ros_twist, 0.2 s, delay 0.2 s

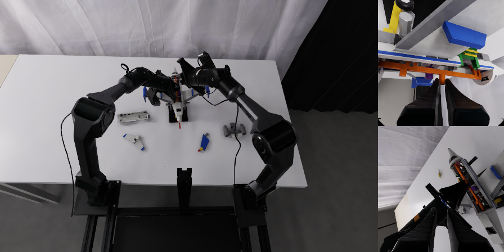R 396 -5 270, 54 56 -63, -33 -55 -77, 16. L 447 23 148, 39 -60 -70, 86 50 6, 8. Camera -191 -29 918, 49 -1 -87, 2 -100 2

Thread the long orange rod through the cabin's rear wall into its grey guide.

right_twist: {linear: {x: 0.000, y: 0.000, z: 0.000}, angular: {x: 0.00, y: 0.00, z: 0.00}}
right_gripper: {position: 0.016}
left_twist: {linear: {x: 0.003, y: 0.001, z: 0.005}, angular: {x: 0.01, y: -0.04, z: 0.00}}
left_gripper: {position: 0.000}
